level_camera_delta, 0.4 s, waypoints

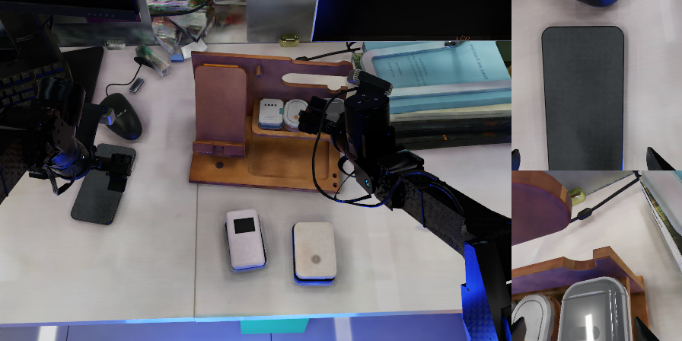R 137 753 537, -20 54 82, 90 43 -6, 74. L -272 784 430, 4 97 26, 98 0 -18, 87. Camera 854, 1 87 49, 100 -1 0

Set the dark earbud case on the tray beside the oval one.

R487496504502501500501 L500500500500500500501
